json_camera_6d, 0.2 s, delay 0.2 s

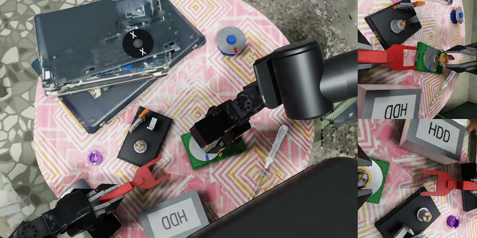R 64 51 820, -41 46 79, -57 -80 17, 33. L -148 172 797, 66 -23 72, 50 84 -19, 20. Camera 910, 0 -21 -98
{"right": {"position": [0.064, 0.051, 0.820], "rotation": [-0.714, 0.380, -0.588, -0.570, -0.803, 0.174], "gripper": 0.033}, "left": {"position": [-0.148, 0.172, 0.797], "rotation": [0.561, -0.484, -0.671, 0.502, 0.844, -0.189], "gripper": 0.020}}

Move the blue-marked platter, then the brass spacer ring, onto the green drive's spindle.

{"right": {"position": [0.064, 0.057, 0.839], "rotation": [-0.714, 0.380, -0.588, -0.570, -0.803, 0.173], "gripper": 0.031}, "left": {"position": [-0.148, 0.171, 0.796], "rotation": [0.559, -0.484, -0.673, 0.503, 0.844, -0.189], "gripper": 0.009}}
